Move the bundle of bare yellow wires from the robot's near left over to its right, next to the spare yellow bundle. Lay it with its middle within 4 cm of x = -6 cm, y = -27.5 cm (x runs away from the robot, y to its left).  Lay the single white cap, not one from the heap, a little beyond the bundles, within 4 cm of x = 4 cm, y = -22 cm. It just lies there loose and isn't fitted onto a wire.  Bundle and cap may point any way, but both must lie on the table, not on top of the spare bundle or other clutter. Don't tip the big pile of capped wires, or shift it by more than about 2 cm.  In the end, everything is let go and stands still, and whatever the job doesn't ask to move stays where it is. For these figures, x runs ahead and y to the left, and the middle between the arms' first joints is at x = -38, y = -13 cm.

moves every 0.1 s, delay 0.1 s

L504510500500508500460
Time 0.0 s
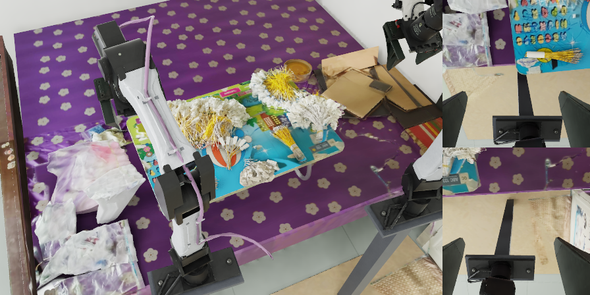C551 R620670458484590541595502531087 L451668404485588546595499532087

L507521500500516500460
L515536499501529500477
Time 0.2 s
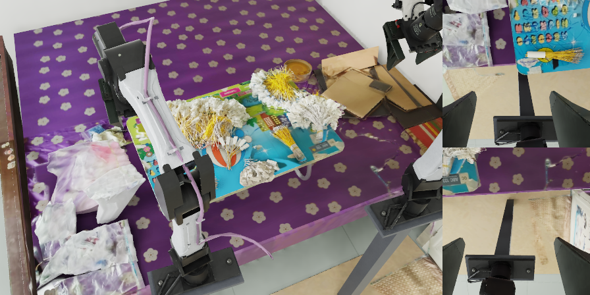C551 R620670458484590541595502531087 L451669405486588546595500531069

L521541498503539500500
L525546497504546500500
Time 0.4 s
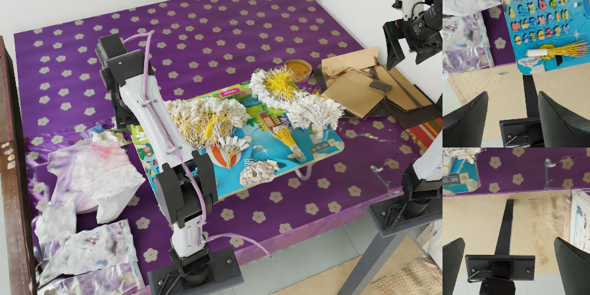C551 R620670458484590541595502531087 L452676405491589545598499520047

L526550498505551500500
L526553499505554499500
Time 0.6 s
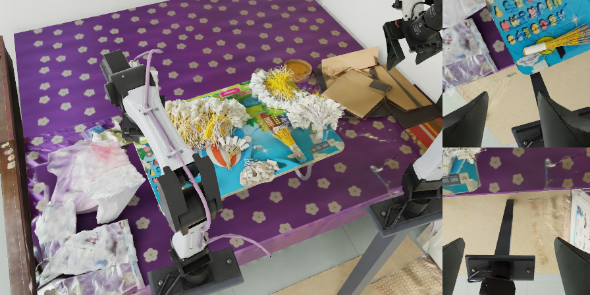C551 R620670458484590541595502531087 L456688404505590544600498493047

L526552500506555499500
L526552503508556499500
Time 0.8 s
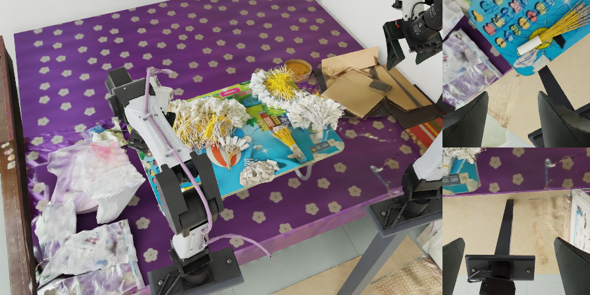C551 R620670458484590541595502531087 L460698403517590540595496468047

L526554504508556499500
L525554504506553498500
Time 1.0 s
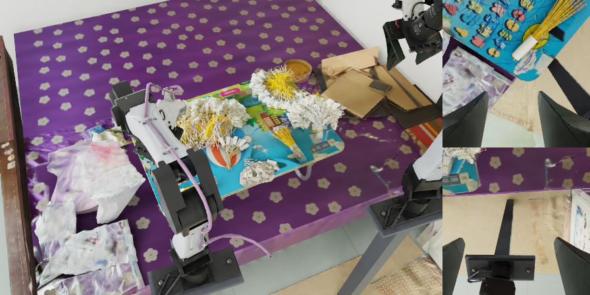C551 R620670458484590541595502531087 L462705402525589537587496450047

L525550504506551498500
L521540505507543498500
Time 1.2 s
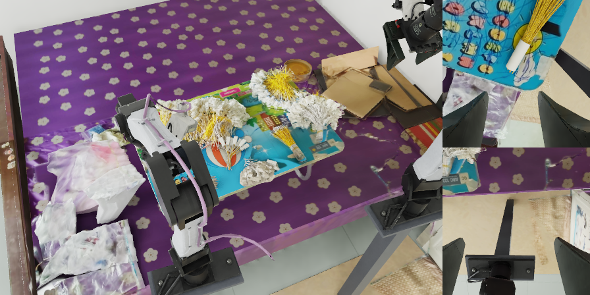C551 R620670458484590541595502531087 L465715402535589529570495429047

L518533505507537498500
L514523505506528498500
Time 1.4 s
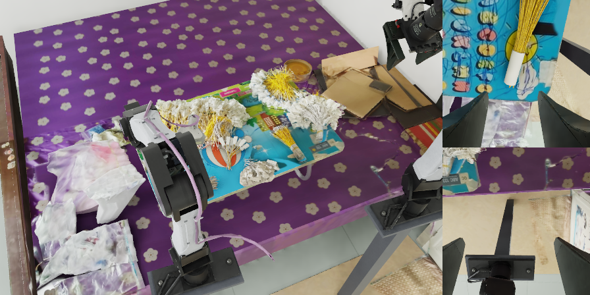C551 R620670458484590541595502531087 L468723402542589520552495415047

L513517504505521497500
L510509503504513497500
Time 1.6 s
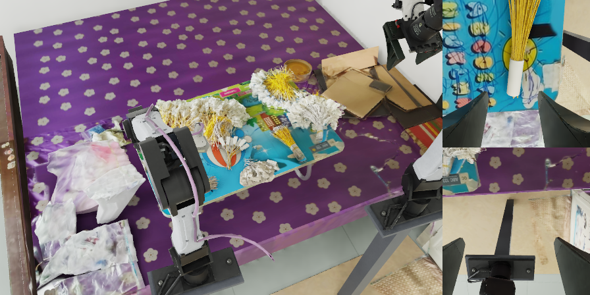C551 R620670458484590541595502531087 L470728402545588514536496407047

L508505502503507497500
L507502502503504497500
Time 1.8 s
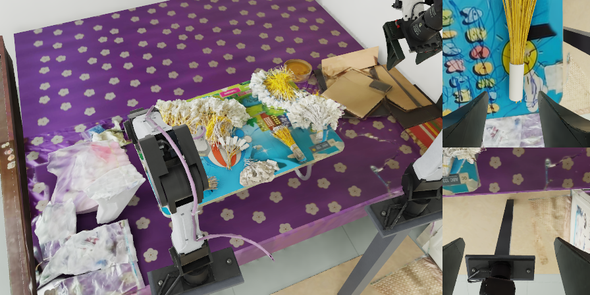C551 R620670458484590541595502531087 L470729402546588512531498405047

L508501502502503497500
L508501502502502497500
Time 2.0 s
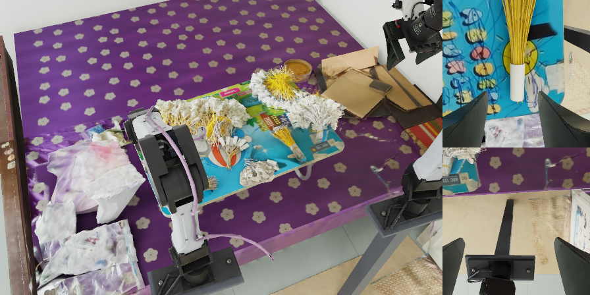C551 R620670458484590541595502531087 L470729402546588512529498404047

L507501502501501497500
L506500501501501497500
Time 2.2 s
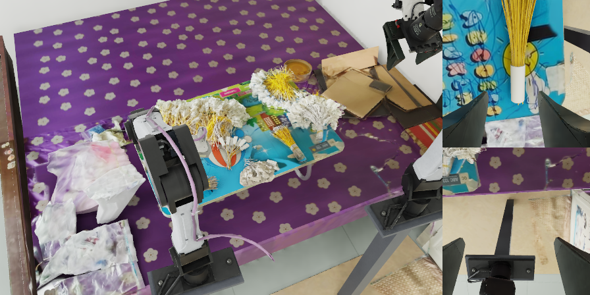C551 R620670458484590541595502531087 L471730403546588512528499404047

L504500501
L503500500
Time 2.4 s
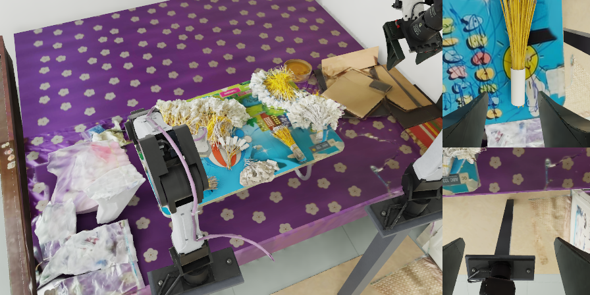C551 R620670458484590541595502531087 L472729403547587513528499404047

hold
hold
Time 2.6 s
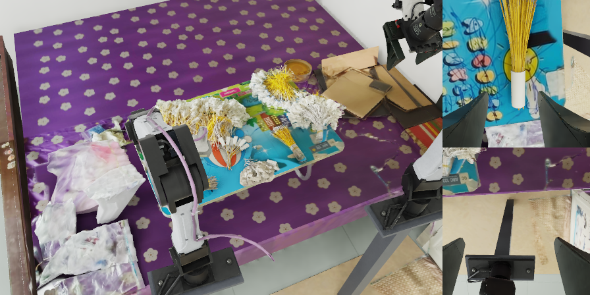C551 R620670458484590541595502531087 L472729403548587513528499404047

hold
hold
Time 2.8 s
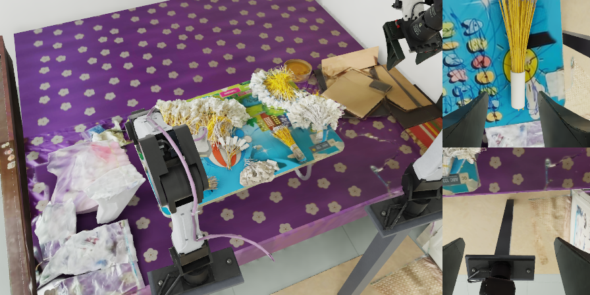C551 R620670458484590541595502531087 L472729403548587513528499404047

L501509499
L501516499
L502519497
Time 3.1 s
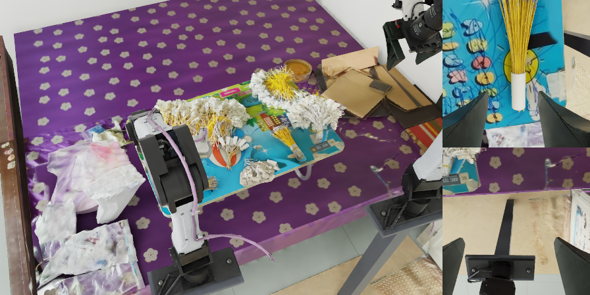C551 R620670458484590541595502531087 L472730403548587513527500404047

L502516497
L502512498
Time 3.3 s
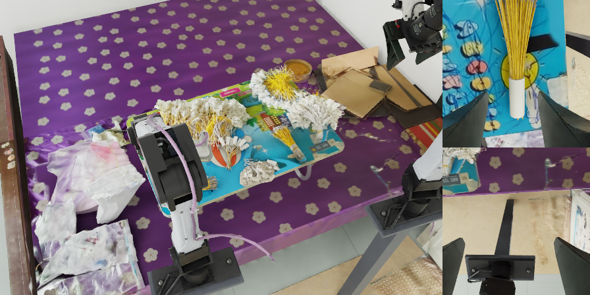C551 R620670458484590541595502531087 L473735403548587513527499404047

L501510499
L500509499
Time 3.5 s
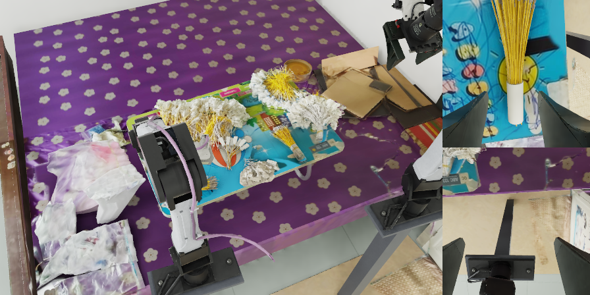C551 R620670458484590541595502531087 L473736402548587513527499404047

L500508500
L501508500
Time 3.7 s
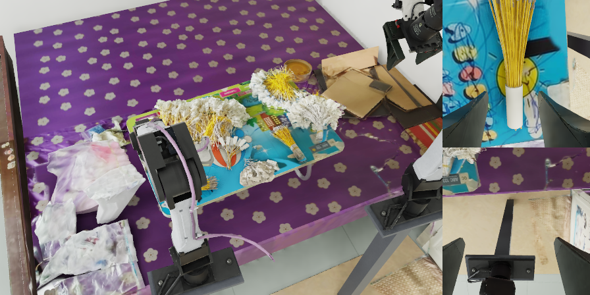C551 R620670458484590541595502531087 L473738402549587513527499404047

L501508500
L500505499
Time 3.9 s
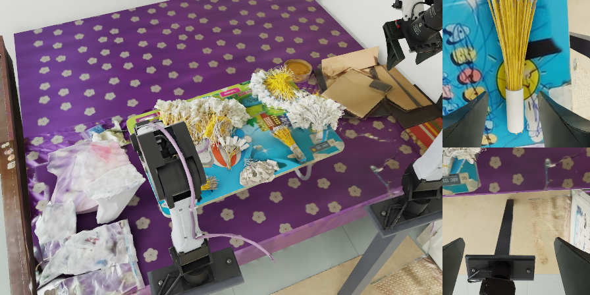C551 R620670458484590541595502531087 L473740402548587513526500404047

L500502499
hold
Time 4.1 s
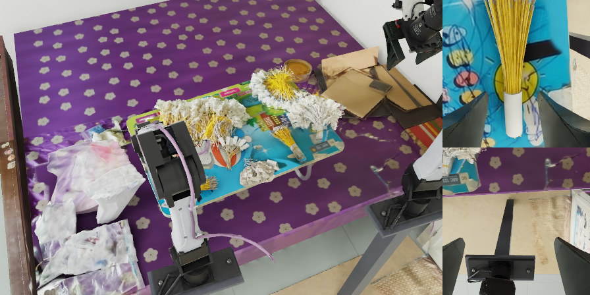C551 R620670458484590541595502531087 L474740402549587512526499403047

hold
L499500501500499500460
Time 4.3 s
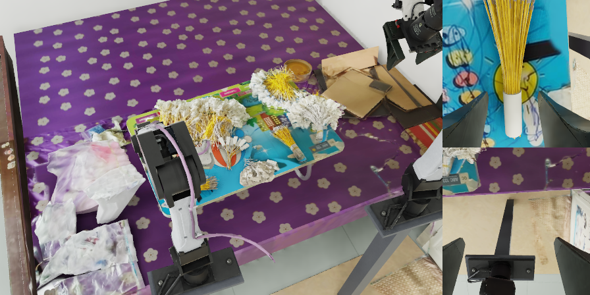C551 R620670458484590541595502531087 L474741402549587512526499403047

L499500501500499500460
L499500500500499500473
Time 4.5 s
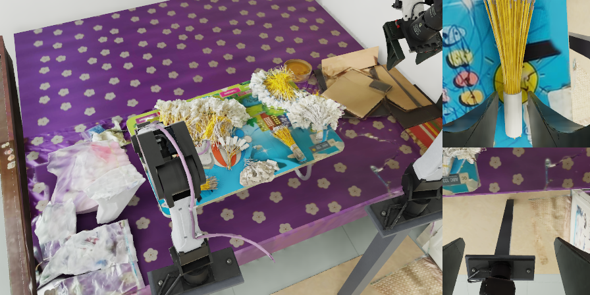C551 R620670458484590541595502531087 L474741402549587512526499403024

L499500500500499500480
L499500500500499500480
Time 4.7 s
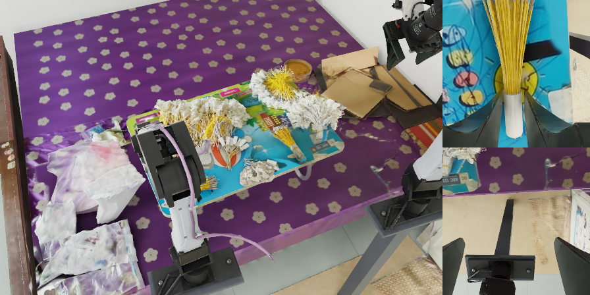C551 R620670458484590541595502531087 L474741402549587512526499403020

L499500500500499500480
L500492500
L501485501
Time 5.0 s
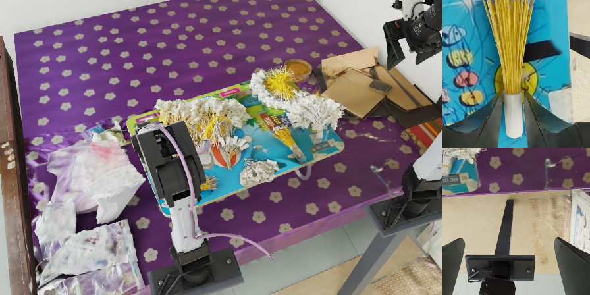C551 R620670458484590541595502531087 L474741402549586512526499404020

L507468505501497501490
L512451512503495502490
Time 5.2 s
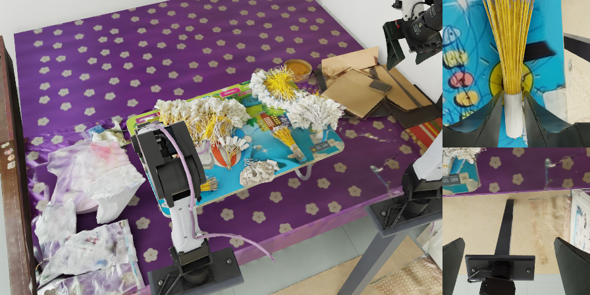C551 R620670458484590541595502531087 L474741401549586511527497404020

L525439524506488503490
L537438529505480503490
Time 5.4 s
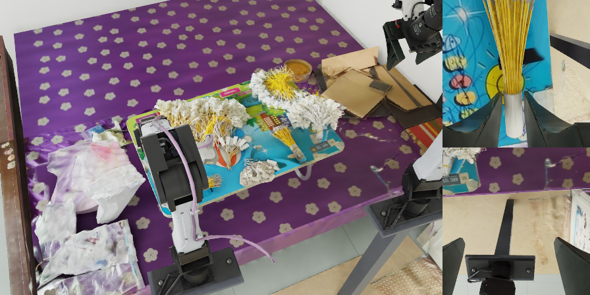C551 R620670458484590541595502531087 L477736400550586509528494404020

L551448527502471501490
L557458526500463500490
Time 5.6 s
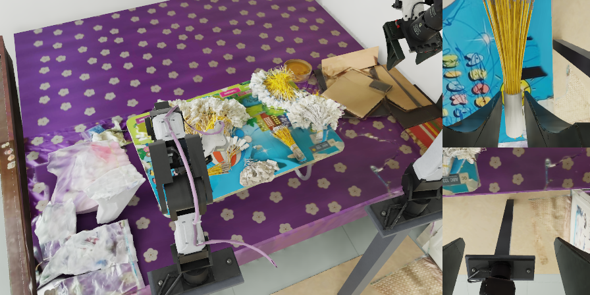C551 R620670458484590541595502531087 L483727405547587515532499405020

L560469526498456499490
L560475526497451499490
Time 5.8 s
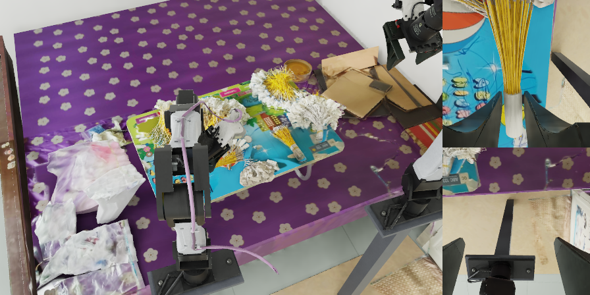C551 R620670458484590541595502531087 L497721410544587524546501411020

L559481527498448500490
L558485530499447500490
